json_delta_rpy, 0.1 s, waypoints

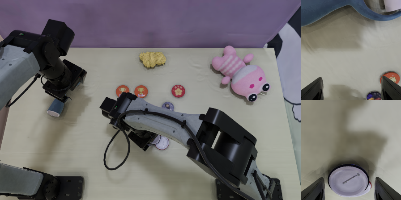R 162 -13 23, -13 -28 -95, 77 -64 8, 56. L 295 238 122, -1 -1 -100, 88 -48 -1, 64. Camera 63 -12 744, 30 1 -95, 1 -100 -1

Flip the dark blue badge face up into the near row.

{"right": {"position": {"x": -2.2, "y": -2.9, "z": -2.7}, "rotation": {"roll": -0.3, "pitch": 0.1, "yaw": -0.1}}, "left": {"position": {"x": 0.5, "y": -0.7, "z": -0.4}, "rotation": {"roll": 0.3, "pitch": 0.3, "yaw": 0.2}, "grip": 0.66}}
